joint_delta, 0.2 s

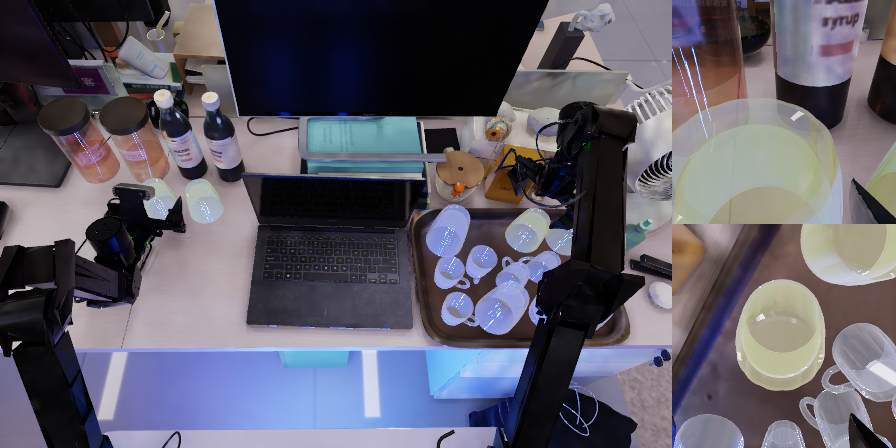R joints -17 139 148 -94 2 40, 455 -437 129, 5 -6 -100, -83 -55 -1, 81. L joints 8 127 54 62 15 4, 536 327 36, 96 -14 -23, -14 -99 1, 85. Camera -4 -29 847, 51 -3 -86, -1 -100 2

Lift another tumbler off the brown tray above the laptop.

R494513511498504488501 L503485485491503501501
